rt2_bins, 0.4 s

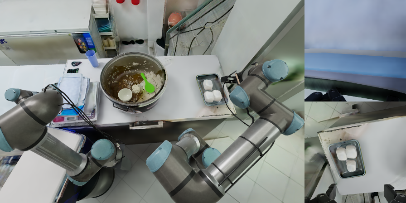R 372 -366 431, 47 -1 -88, 1 100 0, 87. L 345 804 80, 40 -8 -91, -91 -14 -39, 67. Camera -141 33 1090, 47 2 -88, 8 -100 2

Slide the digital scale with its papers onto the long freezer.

0 128 128 128 128 128 128 1 122 165 185 128 128 128 63
